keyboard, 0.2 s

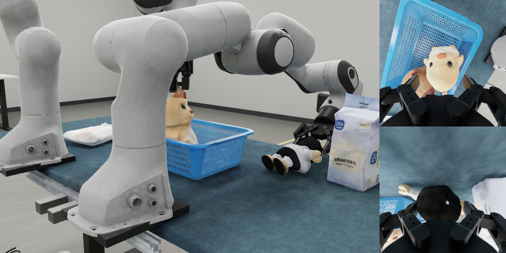R 355 286 1015, -61 51 -61, 69 -5 -73, 85. L -29 110 1011, -3 100 -1, -36 -2 -93, 84. Camera 342, 0 21 98, 100 0 0

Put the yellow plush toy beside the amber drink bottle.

R> r14 i2 l2 L> a1 f13 w1 l1
